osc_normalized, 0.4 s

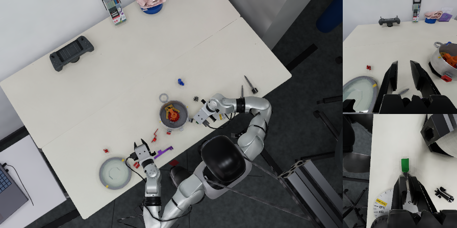R 224 -102 19, -5 37 -93, 99 15 1, 6. L 271 209 138, 90 -14 -42, -15 -99 0, 25. Camera 76 163 1440, 17 -10 -98, -56 -83 -1

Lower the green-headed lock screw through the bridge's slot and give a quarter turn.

[0.000, 0.001, 0.086, 0.005, 0.004, -0.002, 1.00, 0.004, -0.050, 0.058, -0.008, -0.156, -0.127, 0.39]
